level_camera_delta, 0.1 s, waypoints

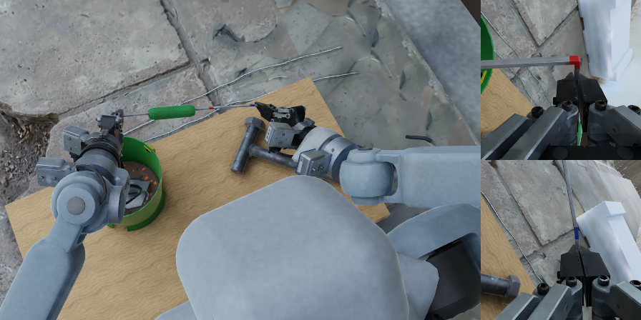R 37 1106 557, -63 38 68, 21 -76 62, 2. L -230 1035 504, 2 60 80, 8 -80 60, 3. Camera 1481, 0 93 37, 100 0 0

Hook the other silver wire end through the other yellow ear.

R498504496494510515498 L500503498501497496497
